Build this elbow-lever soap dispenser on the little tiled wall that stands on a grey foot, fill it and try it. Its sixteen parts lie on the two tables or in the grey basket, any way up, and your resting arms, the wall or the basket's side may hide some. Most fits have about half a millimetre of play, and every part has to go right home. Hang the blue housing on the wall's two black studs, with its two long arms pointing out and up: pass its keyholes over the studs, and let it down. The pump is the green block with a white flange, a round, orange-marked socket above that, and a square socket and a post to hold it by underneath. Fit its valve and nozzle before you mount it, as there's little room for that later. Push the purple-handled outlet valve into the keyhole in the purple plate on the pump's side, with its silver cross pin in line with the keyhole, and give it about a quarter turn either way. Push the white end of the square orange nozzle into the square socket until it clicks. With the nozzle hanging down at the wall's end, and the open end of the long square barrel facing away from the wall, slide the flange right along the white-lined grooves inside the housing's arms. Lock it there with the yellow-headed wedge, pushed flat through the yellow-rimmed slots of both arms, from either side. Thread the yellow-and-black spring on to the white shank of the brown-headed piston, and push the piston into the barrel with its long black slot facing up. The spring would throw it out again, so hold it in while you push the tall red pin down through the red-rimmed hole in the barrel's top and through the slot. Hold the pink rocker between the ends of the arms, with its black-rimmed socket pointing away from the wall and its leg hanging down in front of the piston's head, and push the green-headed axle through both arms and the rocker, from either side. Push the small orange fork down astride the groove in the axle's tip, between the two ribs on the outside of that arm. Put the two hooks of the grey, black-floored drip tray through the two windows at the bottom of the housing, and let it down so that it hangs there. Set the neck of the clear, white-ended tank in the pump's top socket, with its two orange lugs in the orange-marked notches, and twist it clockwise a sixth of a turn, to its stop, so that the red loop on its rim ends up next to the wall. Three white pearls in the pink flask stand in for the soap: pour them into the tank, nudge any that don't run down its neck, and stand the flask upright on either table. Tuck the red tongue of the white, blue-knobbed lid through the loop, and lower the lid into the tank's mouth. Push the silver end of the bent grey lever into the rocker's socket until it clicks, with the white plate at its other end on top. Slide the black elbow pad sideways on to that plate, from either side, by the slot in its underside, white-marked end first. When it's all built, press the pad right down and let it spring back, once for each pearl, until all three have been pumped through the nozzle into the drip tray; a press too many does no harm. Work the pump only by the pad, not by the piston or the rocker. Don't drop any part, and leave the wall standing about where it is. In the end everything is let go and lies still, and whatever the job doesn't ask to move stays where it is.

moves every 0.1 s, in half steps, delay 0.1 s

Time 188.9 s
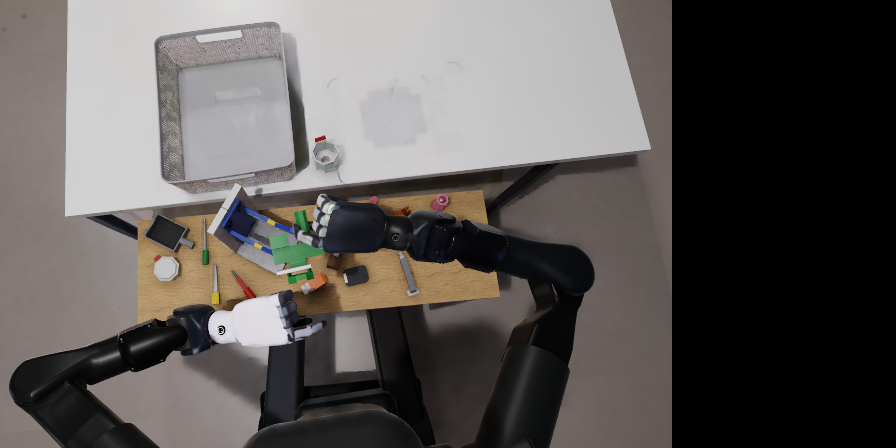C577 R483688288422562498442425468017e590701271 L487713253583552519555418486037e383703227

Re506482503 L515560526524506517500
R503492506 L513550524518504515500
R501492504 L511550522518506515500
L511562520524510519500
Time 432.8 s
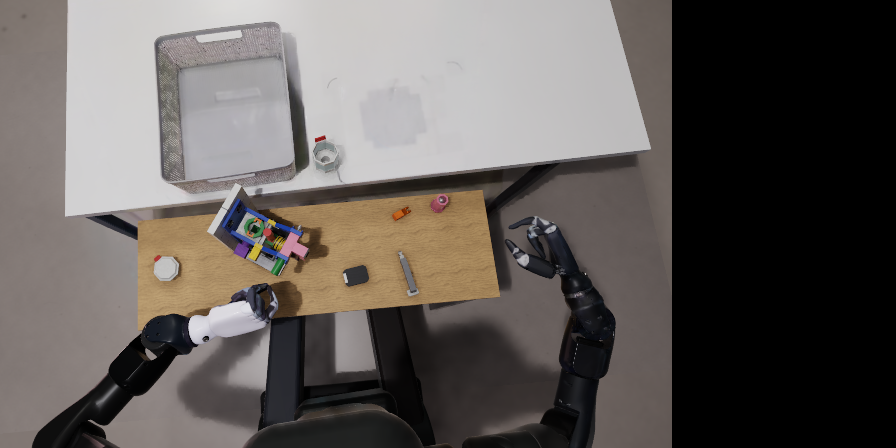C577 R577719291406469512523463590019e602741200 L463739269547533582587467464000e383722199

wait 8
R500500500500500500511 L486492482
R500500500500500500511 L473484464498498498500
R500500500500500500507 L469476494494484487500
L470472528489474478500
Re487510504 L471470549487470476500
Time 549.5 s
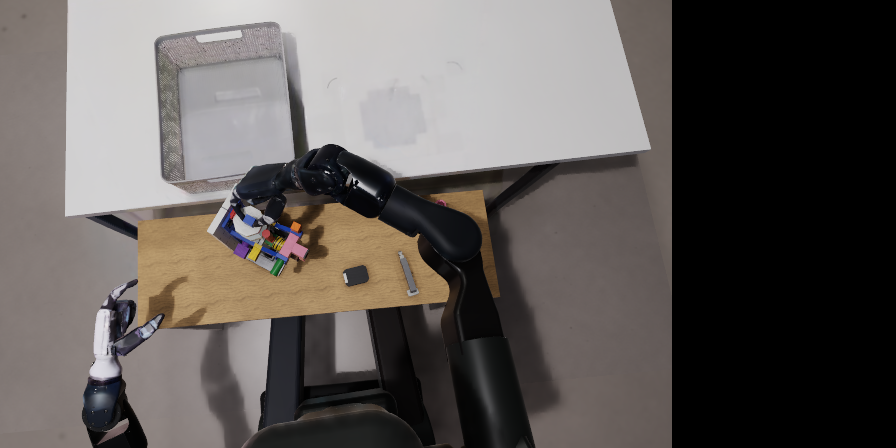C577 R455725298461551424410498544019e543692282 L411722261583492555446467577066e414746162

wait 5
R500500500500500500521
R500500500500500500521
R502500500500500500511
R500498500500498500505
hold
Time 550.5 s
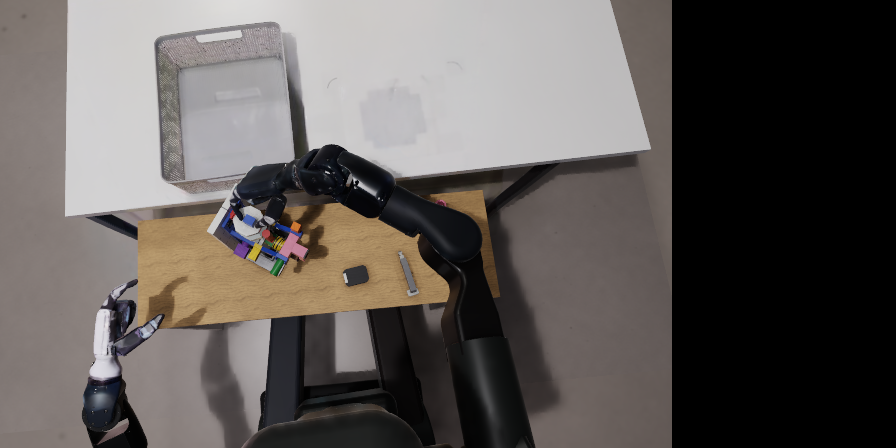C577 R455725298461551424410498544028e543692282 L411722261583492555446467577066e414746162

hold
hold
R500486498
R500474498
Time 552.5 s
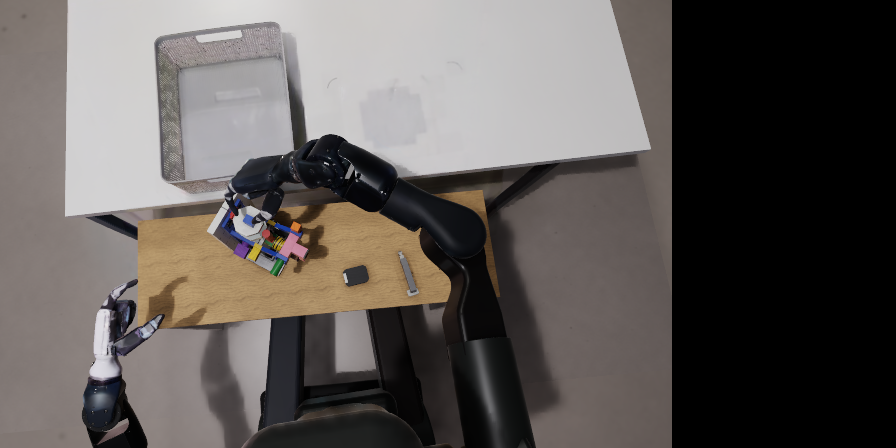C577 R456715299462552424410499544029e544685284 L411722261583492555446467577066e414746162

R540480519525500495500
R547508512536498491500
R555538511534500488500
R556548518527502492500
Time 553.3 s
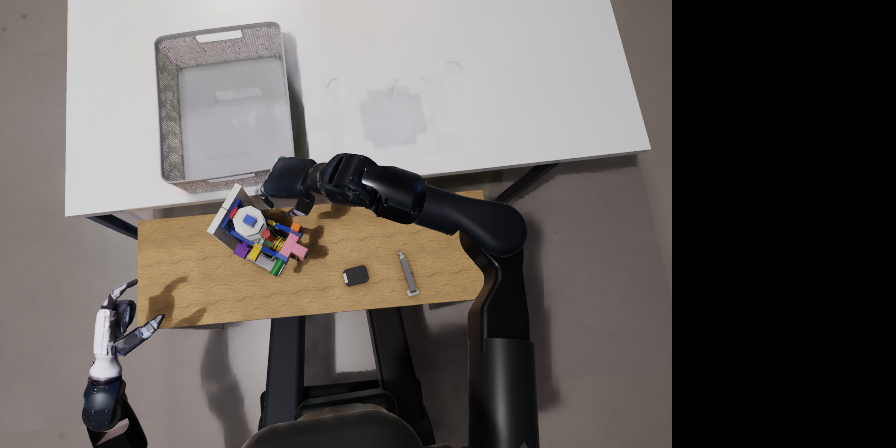C577 R472724304470579447409494542029e559685284 L411722261583492555446467577066e414746162

R541536512515502496500
R541536508515502496500
R549544511521500493500
R559554508521500491500
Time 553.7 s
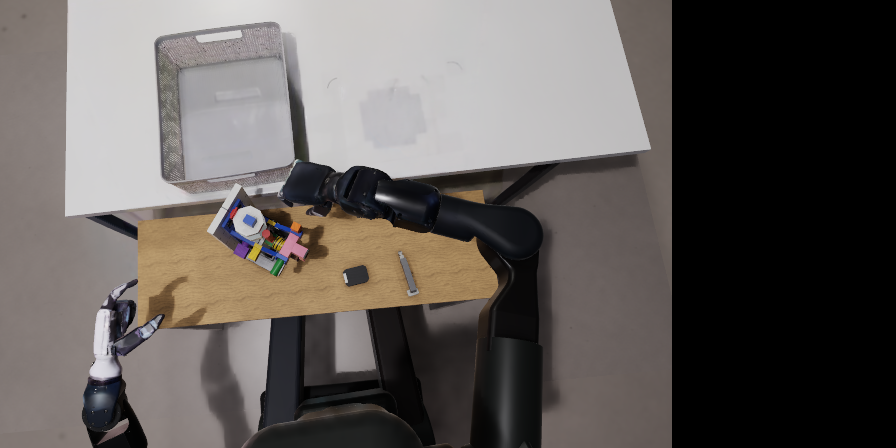C577 R481733307476588460409493541029e567688282 L411722261583492555446467577066e414746162

R542536506513502496500
R542534502513500496500e536530485
R550542503521496493500e543536482
R561556494519498491500
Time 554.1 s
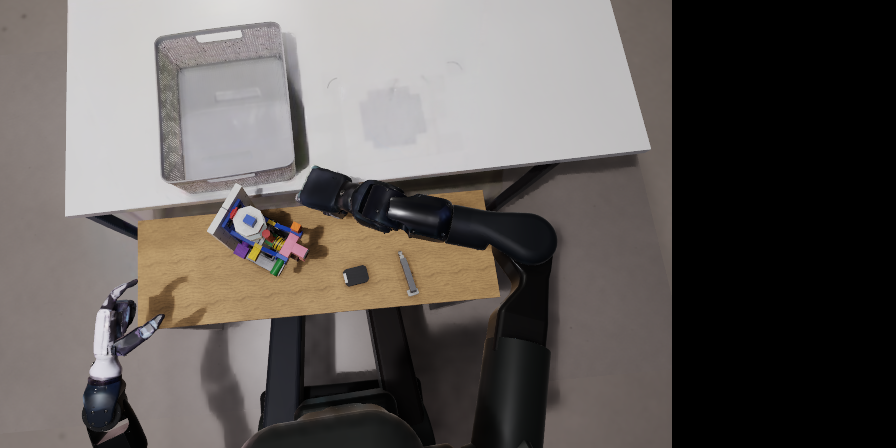C577 R489739309480594473408491538029e574691280 L411722261583492555446467577066e414746162

R568558489519498491500
R566548487523496491500
R558540488521496493500
R561538482523494493500e556548461
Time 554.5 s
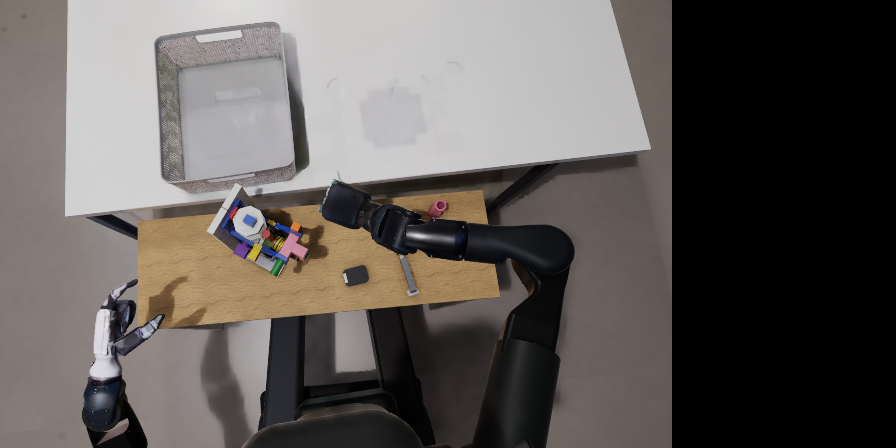C577 R500748307487598487406492534029e582696276 L411722261583492555446467577066e414746162

R565536479527492494500e563556450
R559548468513494492500
R562548460513494492500
R561528464529488494500e563544440
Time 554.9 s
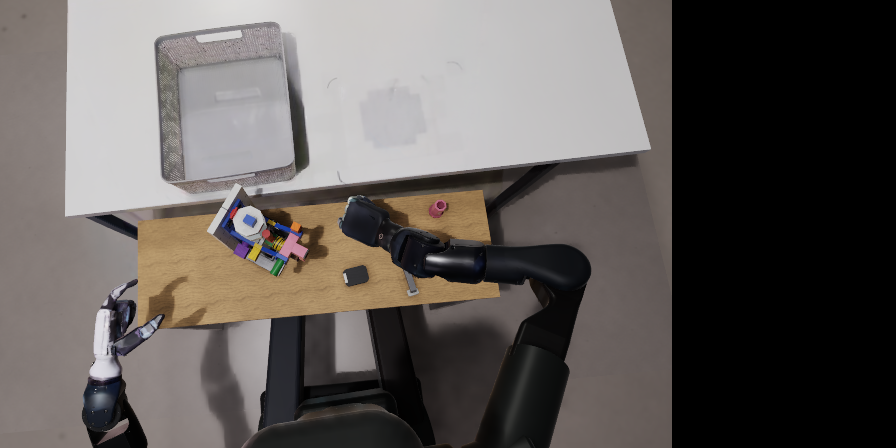C577 R510754304492600504404491527029e591703269 L411722261583492555446467577067e414746162

R564522456531484494500e570548427
R571542439523484491500
R565542438523482493500
R560526448525480493500
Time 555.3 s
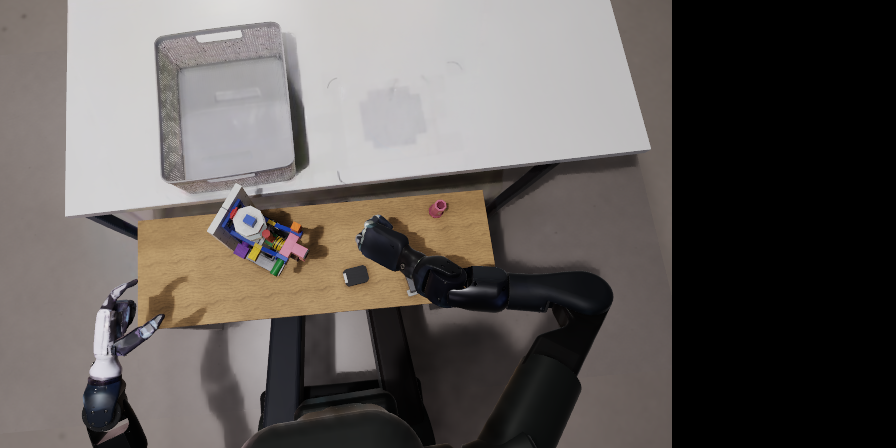C577 R519756298493596529401489512029e602709258 L411722261583492555446467577067e414746162

R558528459521478491500e556514427
R555534465519476491500e552510430
R561558454512474485500
R560562456508474483500
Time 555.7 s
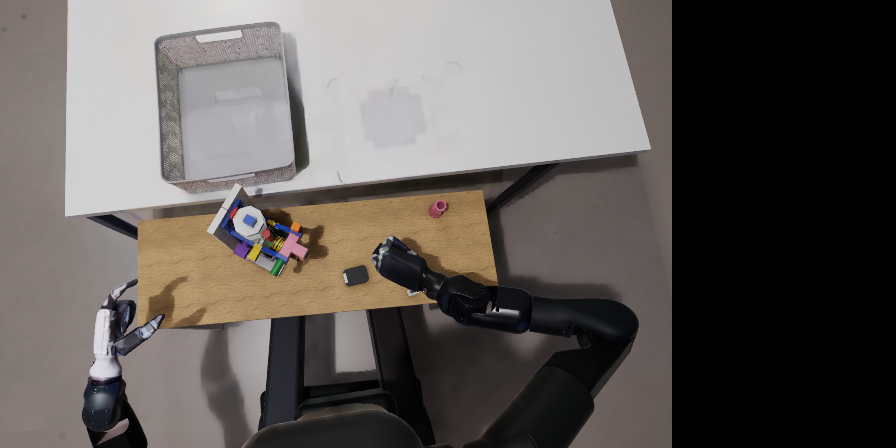C577 R528761289489589544401494488029e612710247 L411722261583492555446467577067e414746162

R545536480508484487500
R534530484503490490500
R523526481503488492500e514506474
R521526481501490492500e512510473
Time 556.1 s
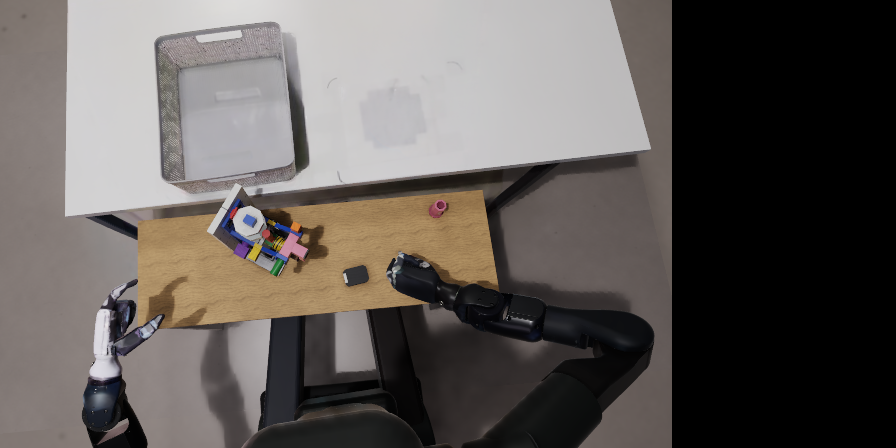C577 R534766286490587549403502477029e616709242 L411722261583492555446467577067e414746162

R519530476499492494500
R513528480499494496500
R507522491
R503518494
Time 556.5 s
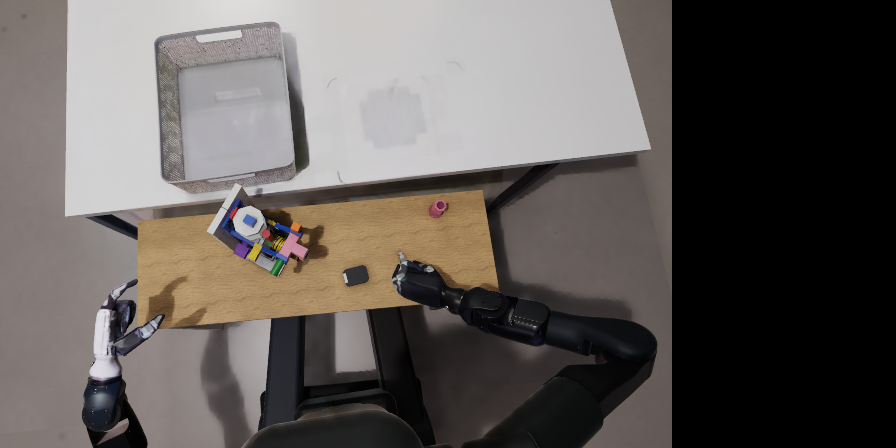C577 R537770284492587548403505474029e617710239 L411722261583492555446467577067e414746162

R499518494
R497518492
R497514494
R497508494
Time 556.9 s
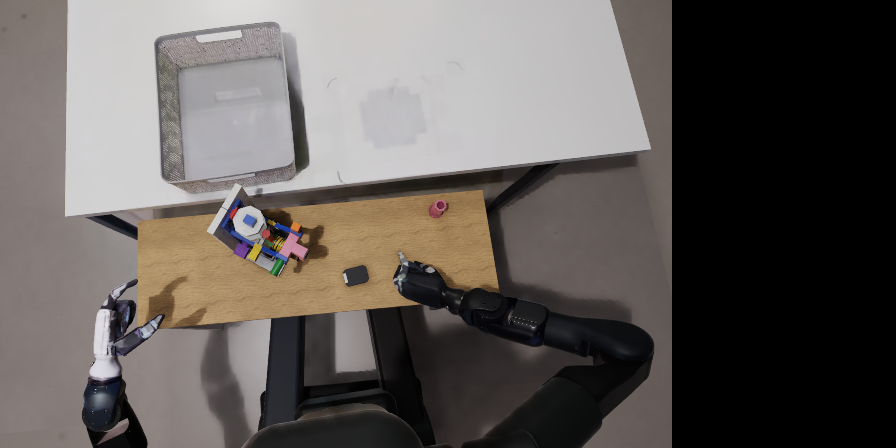C577 R537773284492587548403505474029e617711239 L411722261583492555446467577067e414746162

R497504496e500510488
R497502496e502510488
R500508488
R500508488
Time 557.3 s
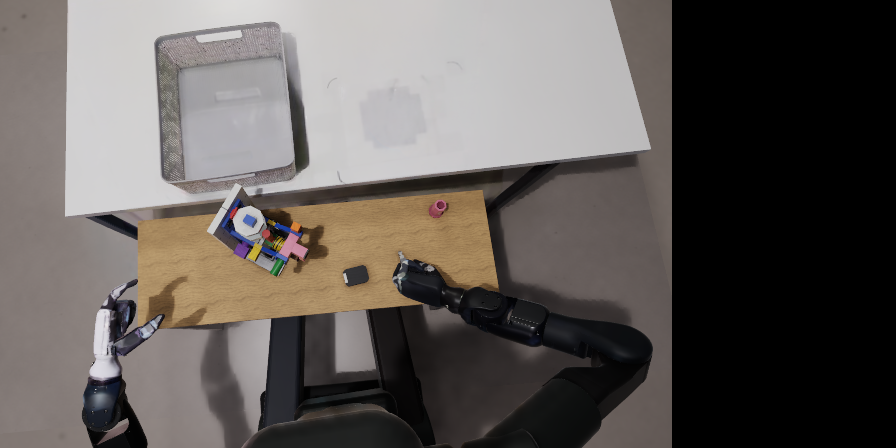C577 R537773284491587549403504475029e617712238 L411722261583492555446467577067e414746162

R497504492
R498502498
hold
hold
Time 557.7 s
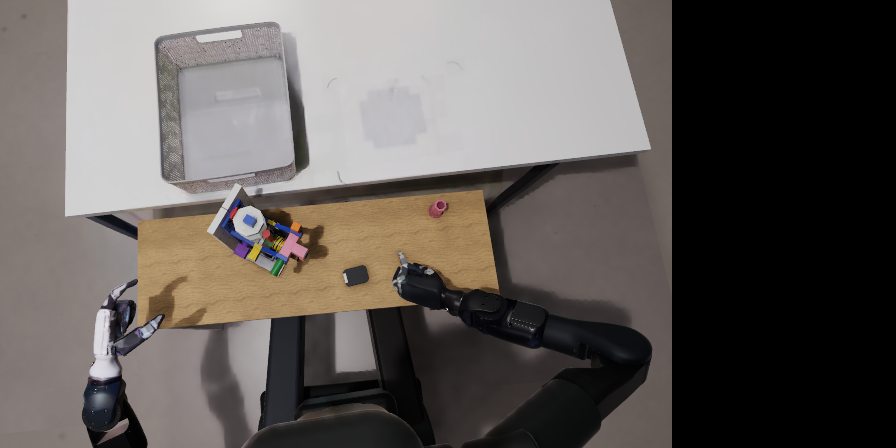C577 R537774283491587548404504474029e616713237 L411722261583492555446467577067e414746162

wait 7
R500512500
R500522500500498500500
R498524500
R496518499
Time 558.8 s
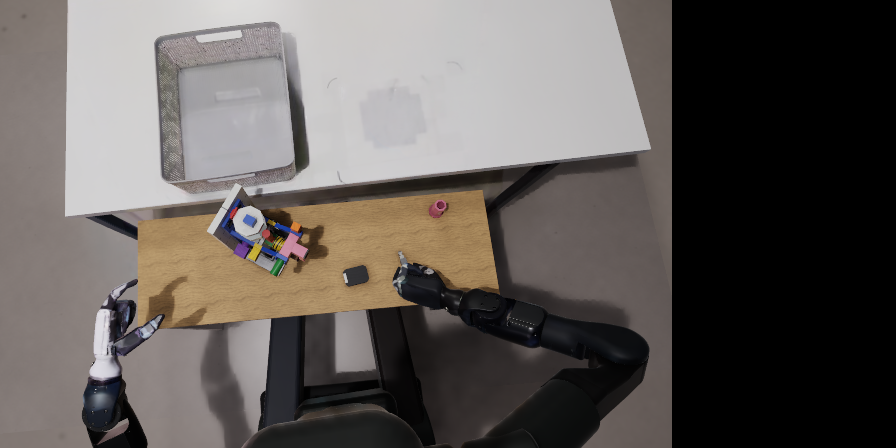C577 R537777284491587548404505473029e616714237 L411722261583492555446467577067e414746162

R496512497
R496512497
R498514500e496518487
R498516500e494520485
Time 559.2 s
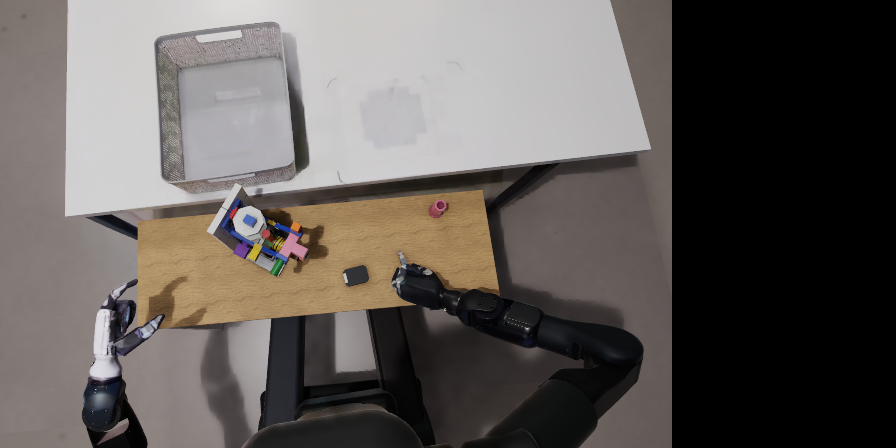C577 R536779284490587549404505473029e615716236 L411722261583492555446467577067e414746162

R499520492
R499514490
R498504498
hold
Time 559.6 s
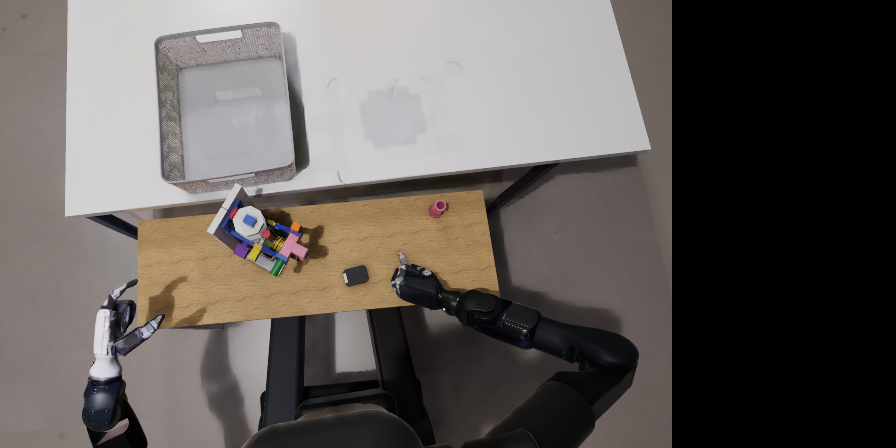C577 R536781283491587548404505473029e614718235 L411722261583492555446467577067e414746162

hold
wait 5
R500500500498500500468
R500500500500500500468
R500500500500500500493
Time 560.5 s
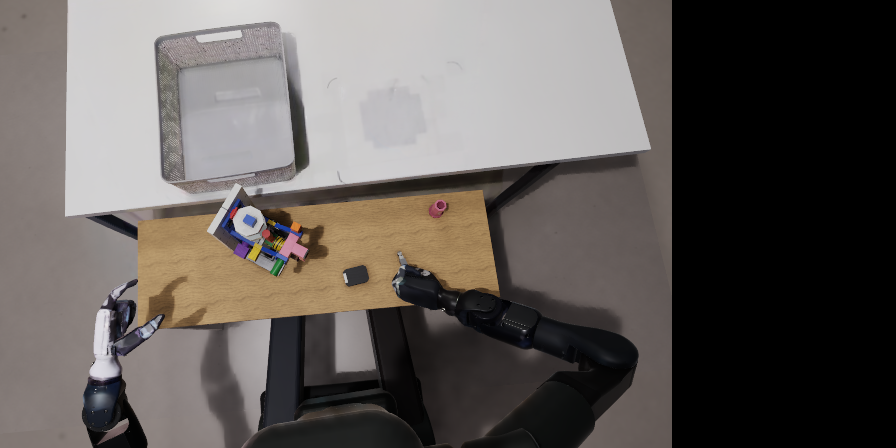C577 R536781283491587548404505473013e614718235 L411722261583492555446467577067e414746162

R500500500500500500493
R500500500500500500493
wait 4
R500474500
R498450500496500501493
R486448498485502510493
R476456501478504517492
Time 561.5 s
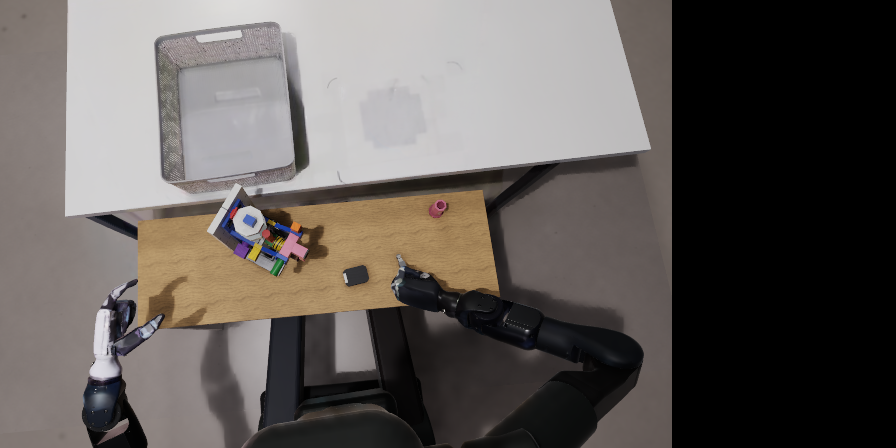C577 R535777282489589543404501473013e615716236 L411722261583492555446467577067e414746162

R466466495475502521492
R461472493475500523492
R458472494474502525492
R454470494474502527492
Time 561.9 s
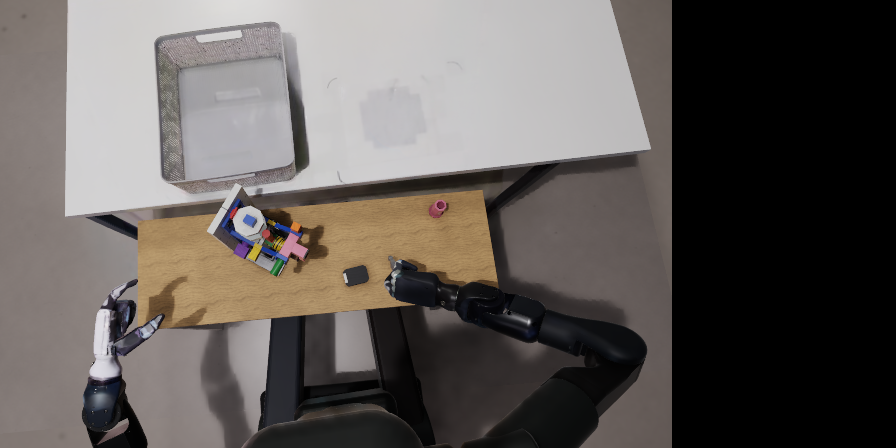C577 R529771280476594526404482478013e615715238 L411722261583492555446467577067e414746162

R453470490474500527492
R453472488476500527492
R455472486476500527492
R454472480474500529492
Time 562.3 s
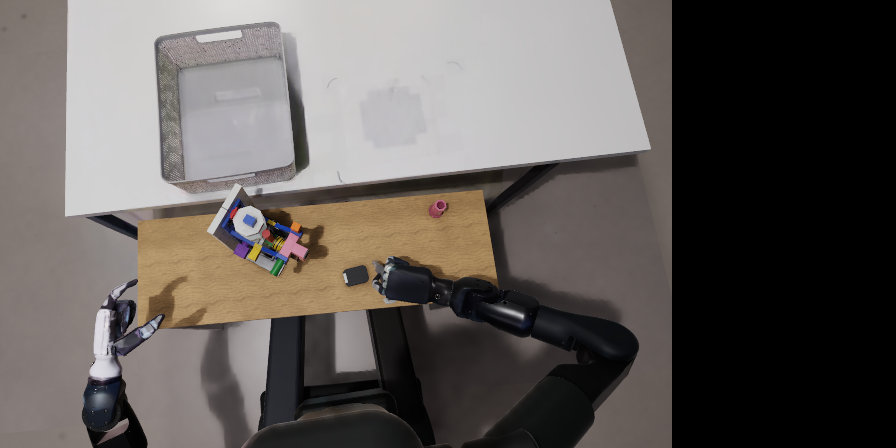C577 R520765277456590506411458486013e612717240 L411722261583492555446467577067e414746162

R457472478474502529492
R457472478474502529492
R459474474474500529492
R459474474474502529492
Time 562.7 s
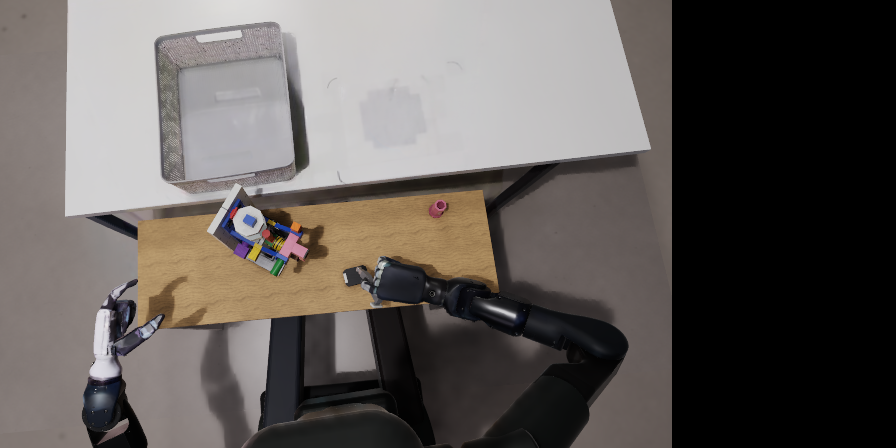C577 R512758273439579491421439497013e610721239 L411722261583492555446467577067e414746162

R463474477474504529492
R463472475474502531492
R467472475474502531492
R469472478472504528492
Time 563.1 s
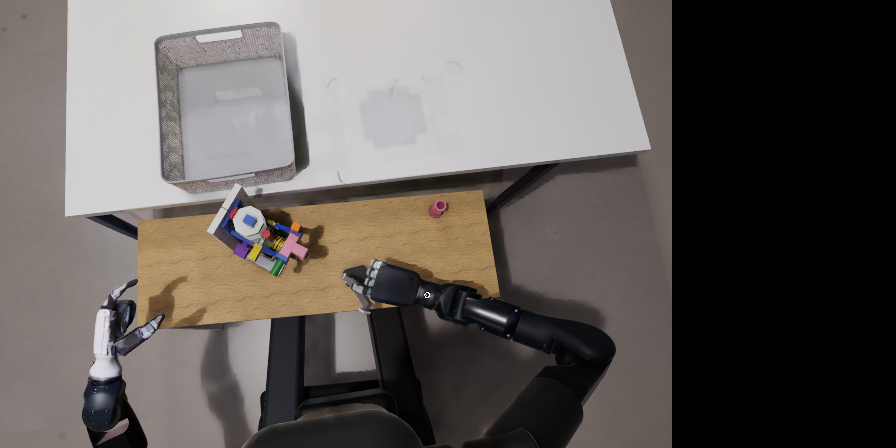C577 R505752270424562480435425511013e607726238 L411722261583492555446467577067e414746162

R470472480472504528492
R472470482474504531492
R474470484474506531492
R478472485472506528492
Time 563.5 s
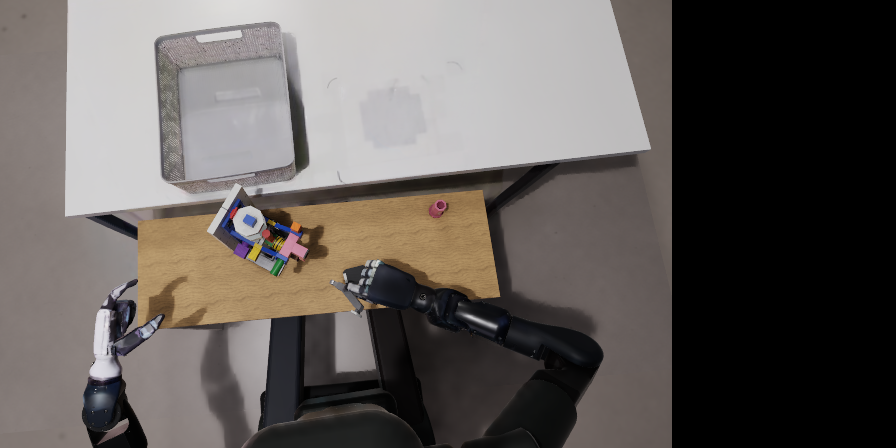C577 R500746268413542474452417529013e604731234 L411722261583492555446467577067e414746162

R480474485472506528492
R482472487474506531492
R483474490472506530492
R487476492472506528492
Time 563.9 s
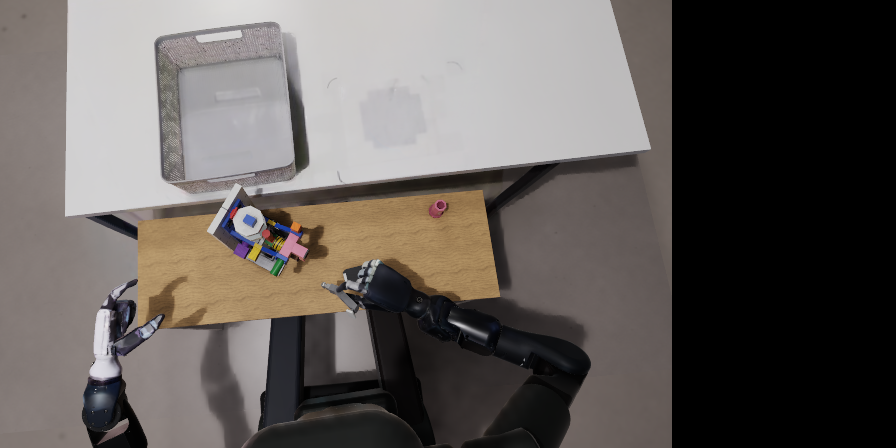C577 R498742267406521472468416545013e601735231 L411722261583492555446467577067e414746162

R489478494474508529492
R490478497472510528492
R492482497472508528492
R496482499472510528492
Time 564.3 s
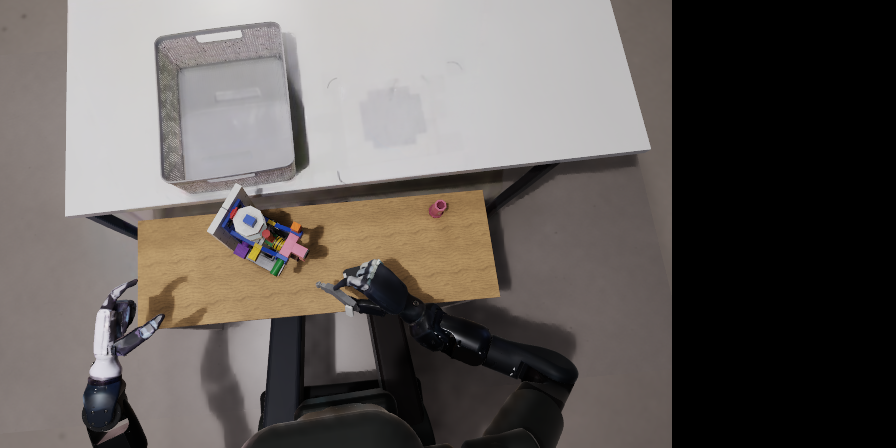C577 R496737267403495477489423563013e596741225 L411722261583492555446467577067e414746162

R498486502472510528492
R500488502472510528492
R501490504472510528492
R503492506472512528492e477518475
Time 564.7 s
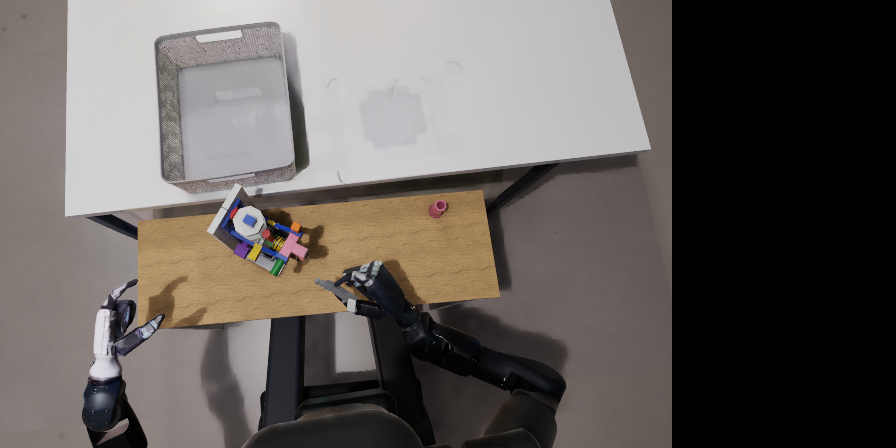C577 R497734269404474487507437577013e592745220 L411722261583492555446467577067e414746162

R505496507472512528492e477518475
R505498509472512527492
R507500509472512527492
R509502507472512527492
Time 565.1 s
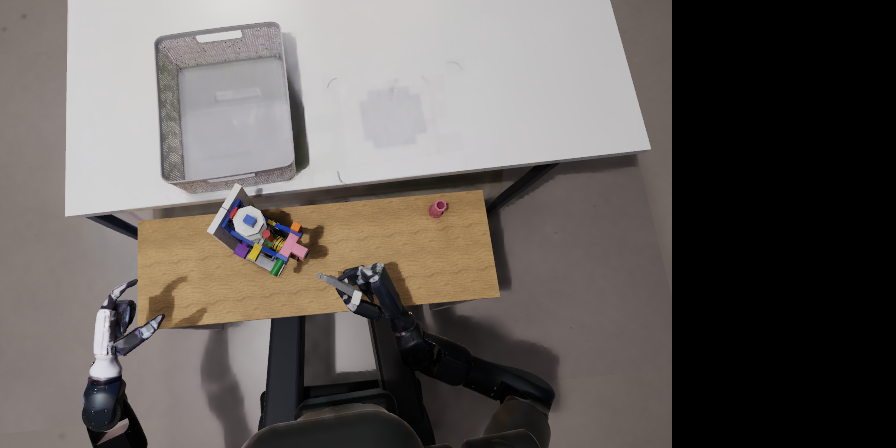C577 R498734271410456503524456586013e588748215 L411722261583492555446467577067e414746162

R509506507470512526492
R509508507470514526492
R509510507472514527492
R509512507472514527492
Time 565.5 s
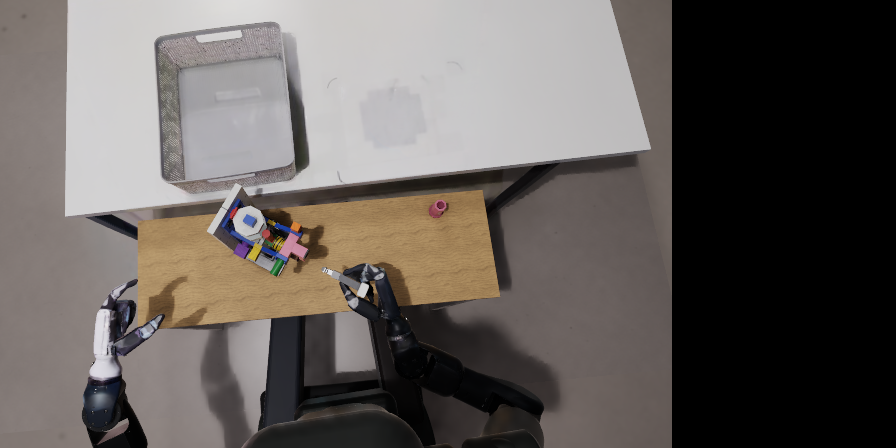C577 R501736274420444521538479590013e583751209 L411722261583492555446467577067e414746162

R503514508475512523492
R495514509477510519492e455516460
R493506505486506512492e464512465
R484506498493502507492
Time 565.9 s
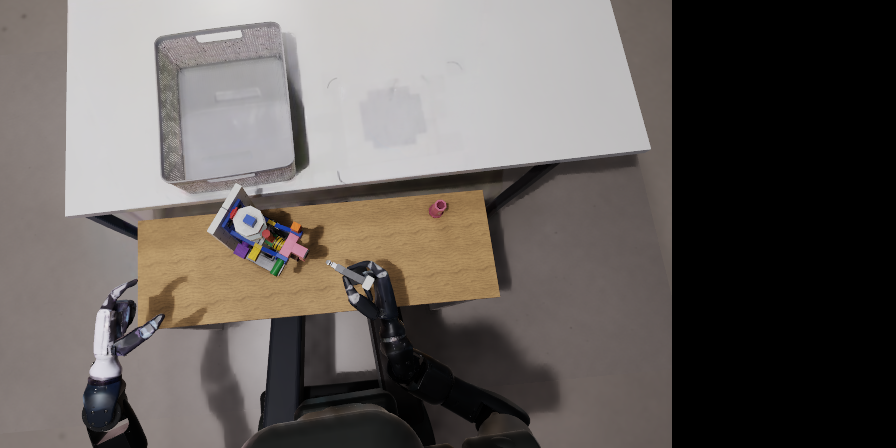C577 R502738277430438534546496588013e577753204 L411722261583492555446467577067e414746162

R484504502
R485500506
R485498506
R483496508
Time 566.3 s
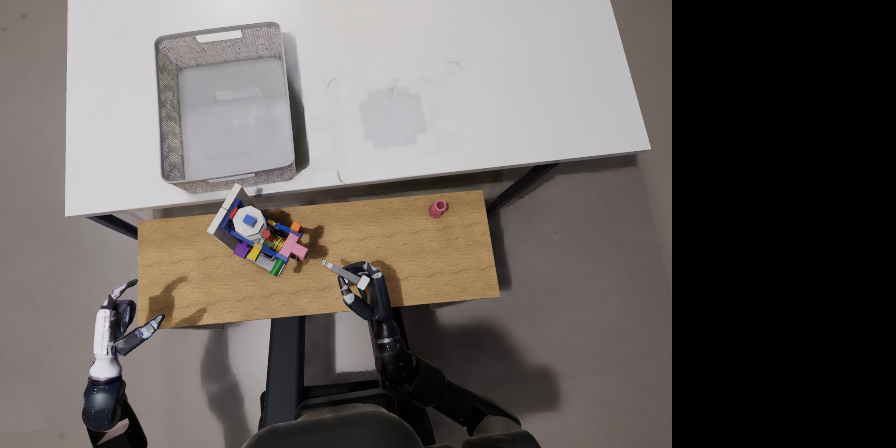C577 R499739277430438536547499588013e573754202 L411722261583492555446467577067e414746162

R485496508
R491496505
R496498503e491502493
Re493502493
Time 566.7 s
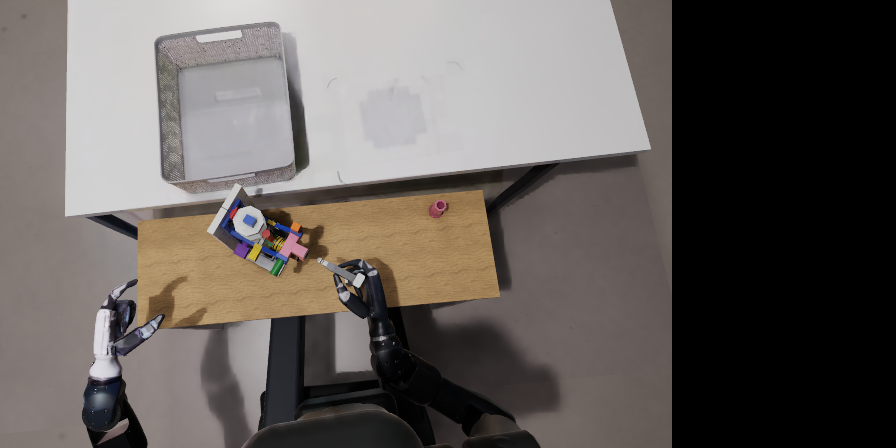C577 R497738278431437535546498589013e572755203 L411722261583492555446467577067e414746162

hold
hold
hold
hold
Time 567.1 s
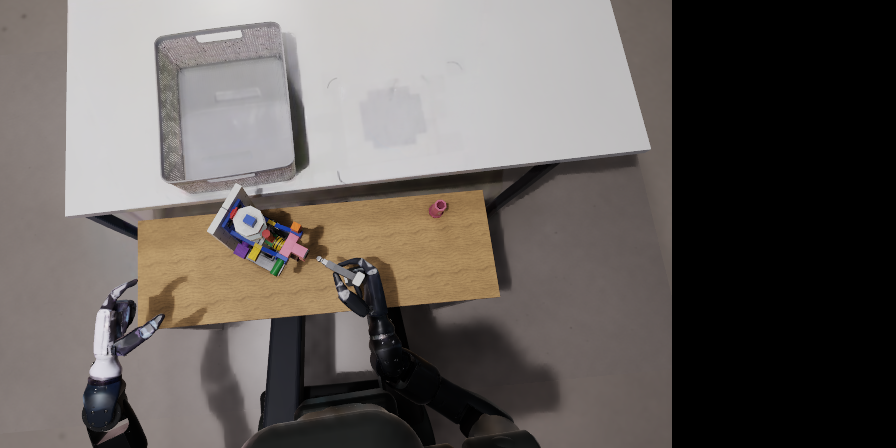C577 R497738278431437535547498588013e571755203 L411722261583492555446467577067e414746162

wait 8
R494500501500496502492
R489502505502494502492
R487502508502494502492
R491498507
R489494507
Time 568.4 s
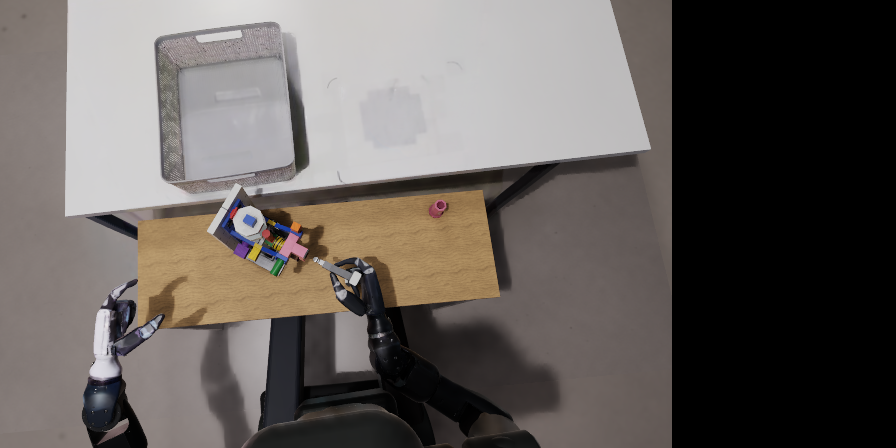C577 R495740279429437533544498590013e570755204 L411722261583492555446467577067e414746162

R487494508
R487494508
R493494505
R497496504
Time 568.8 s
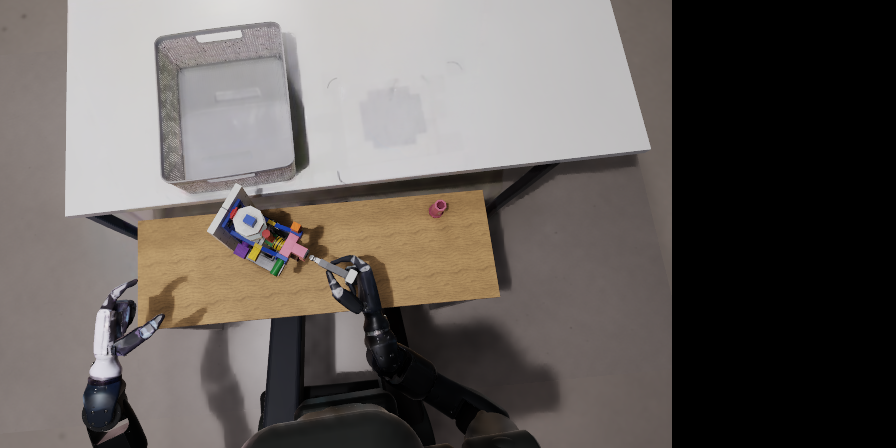C577 R494739279430437533543498590013e569755205 L411722261583492555446467577067e414746162

hold
hold
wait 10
R496500499500500502492
R494498501501498504492
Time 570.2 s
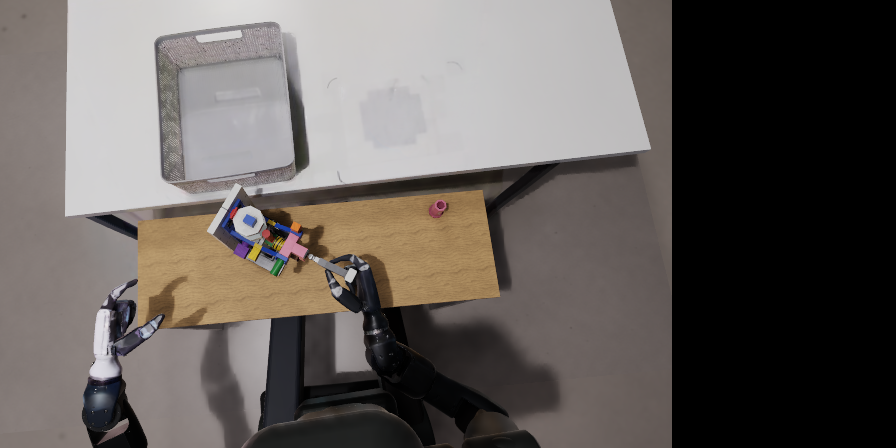C577 R493739280430437533543498590013e568755206 L411722261583492555446467577067e414746162

R492498503
R491498505
R489498505
R489498507500500500492
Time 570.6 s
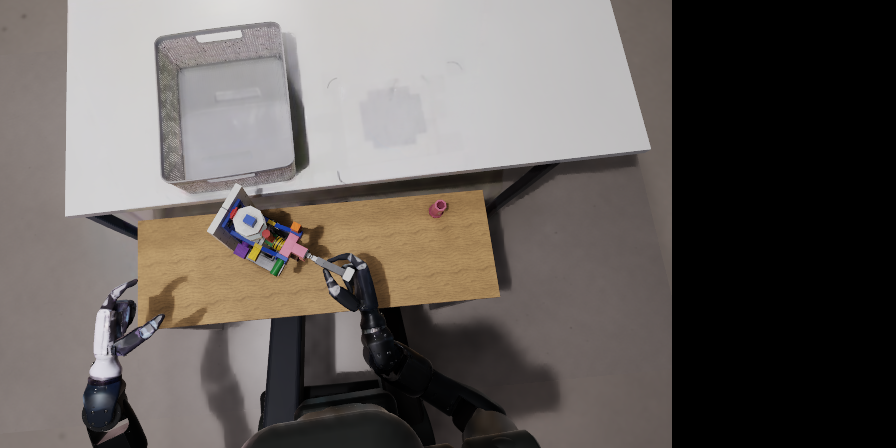C577 R492739280431435532543499590013e567755207 L411722261583492555446467577067e414746162

R494498503
R496498501
hold
hold
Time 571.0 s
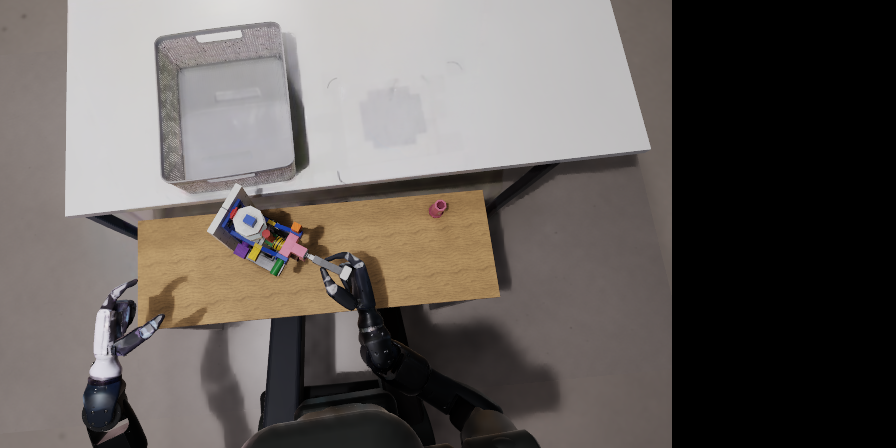C577 R491739281431435532543499590013e566756207 L411722261583492555446467577067e414746162

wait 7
R496498503
R493500505
R489498507
R487498506
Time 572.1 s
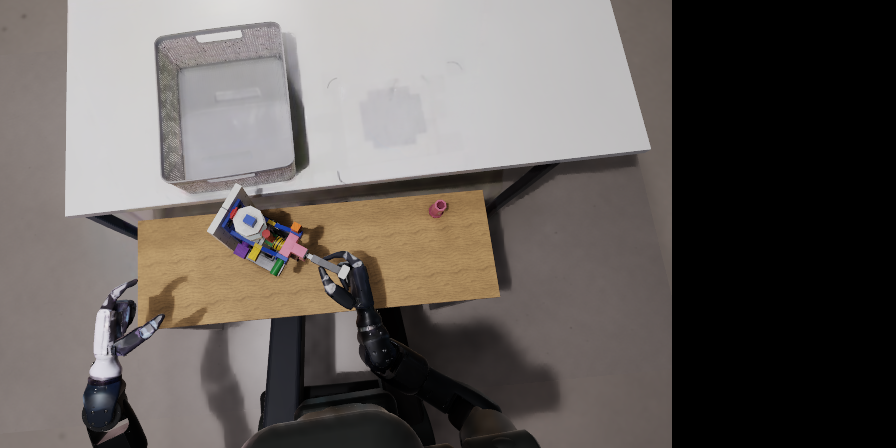C577 R490739282430436532543499590013e565756208 L411722261583492555446467577067e414746162

R487498506
R487498506
R489498505
R489498505
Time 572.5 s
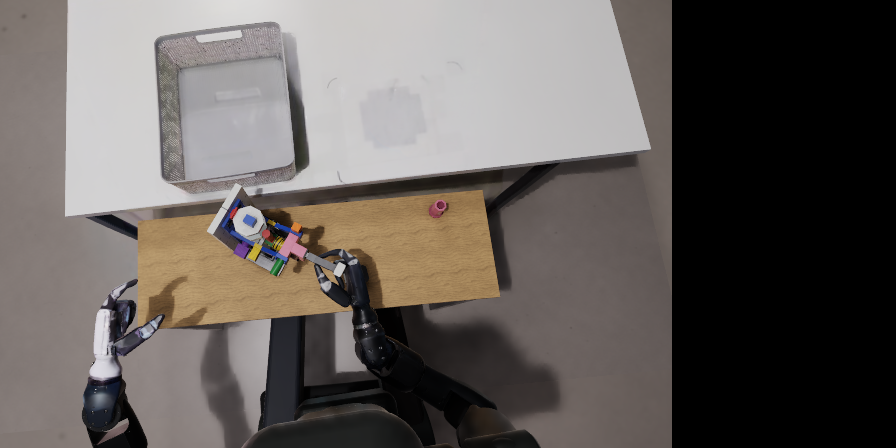C577 R488739283430436532542499591013e563756209 L411722261583492555446467577067e414746162

R494500503
hold
hold
hold
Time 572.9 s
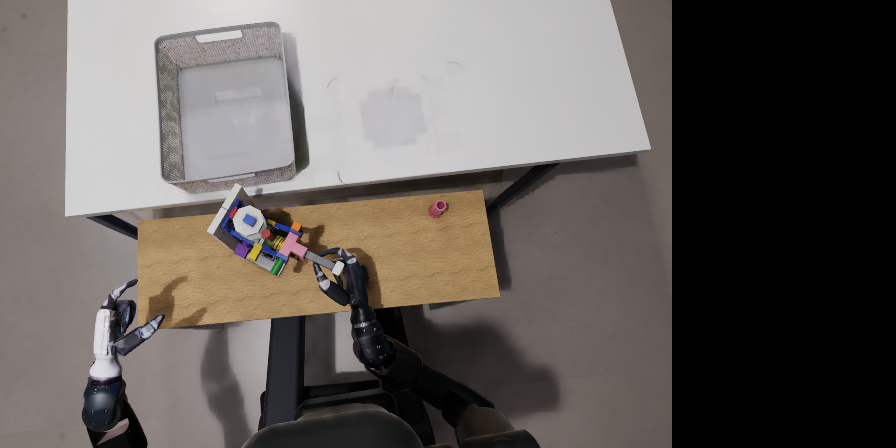C577 R487739283431435532543499590013e562756210 L411722261583492555446467577067e414746162

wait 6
R498500500500500498521
R498500500500500498521
R498500500500500498511
R500498500500500500505
hold
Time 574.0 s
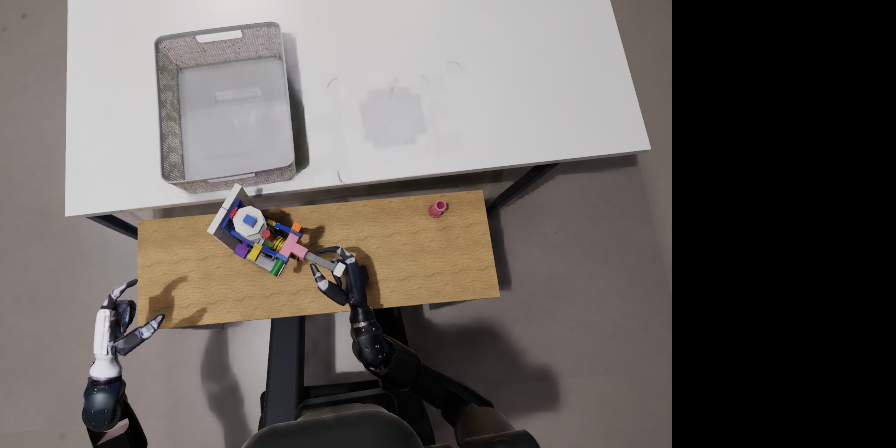C577 R487739283430436532543498590023e562756210 L411722261583492555446467577067e414746162

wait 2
R508512497
R515524494
R511520493
R511522493
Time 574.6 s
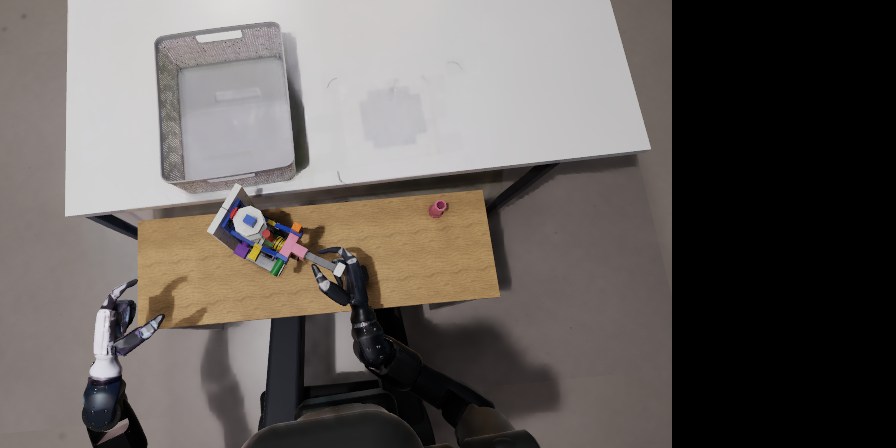C577 R488741283431436532543499590023e563756209 L411722261583492555446467577067e414746162

R511518493
R513522494
R511520493
R511518493e501502480
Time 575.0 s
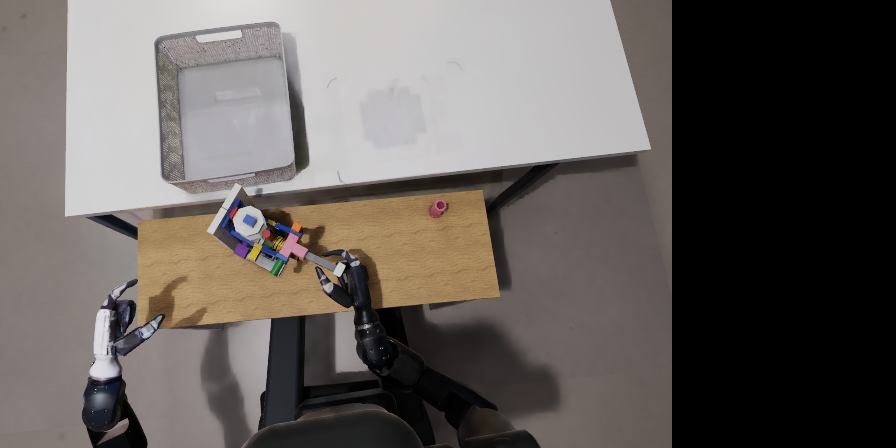C577 R489743282431435532543499590023e564756208 L411722261583492555446467577067e414746162

R511516493e499502478
R509518491
R503514490
R503506496
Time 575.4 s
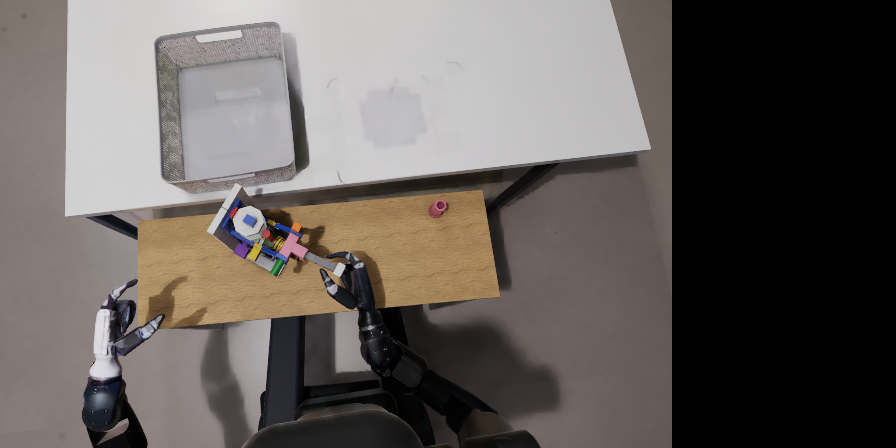C577 R491746281430436532543498590023e564756206 L411722261583492555446467577067e414746162

hold
hold
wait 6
R522504485502498498531
R544508472505494495531
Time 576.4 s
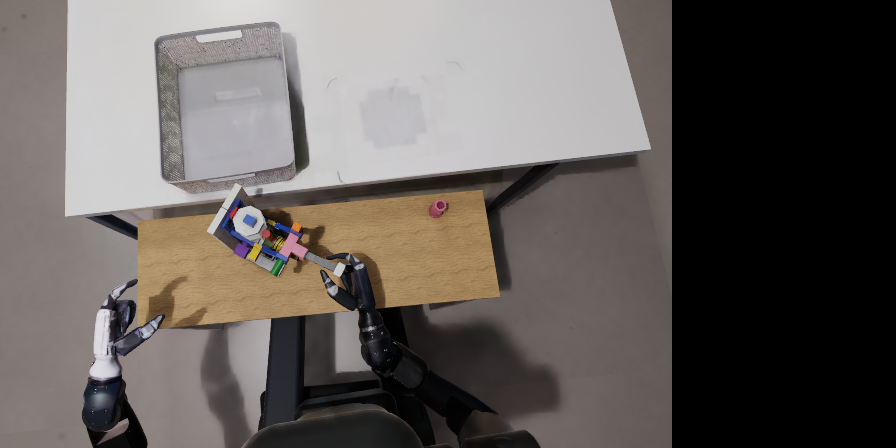C577 R492746280430435531542498591038e567756205 L411722261583492555446467577068e414746162

R533508468510488483515
R510506471516480474500
R497504477516478472500
R496506483516478470500e544486520
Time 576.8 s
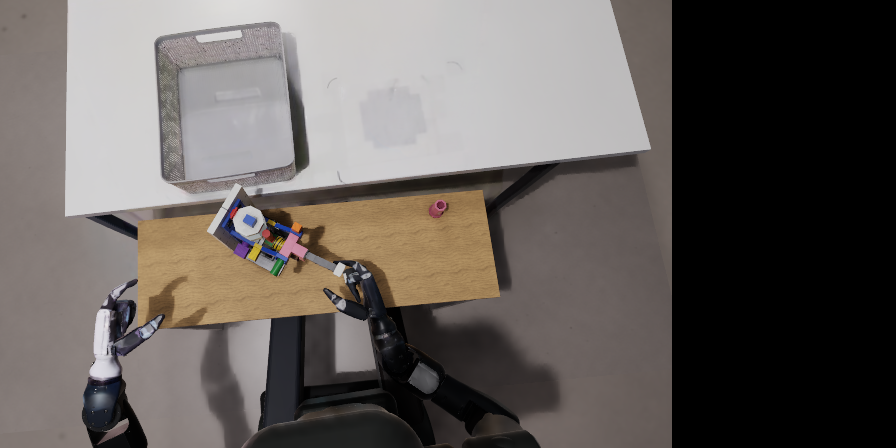C577 R494747274421441519532488594051e574754204 L411722261583492555446467577068e414746162

R500512486514478468500
R500518484510480467500
R504524486509482465500
R506526489509482465500
